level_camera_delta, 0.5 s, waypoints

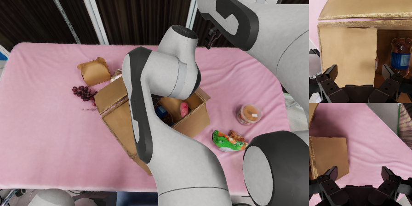R 236 576 473, 0 100 0, 77 0 64, 85. L -30 660 230, -32 90 -29, 69 43 58, 85. Camera 855, 1 93 36, 100 -1 0

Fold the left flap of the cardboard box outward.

R501500500500500499500 L473533485502502500500
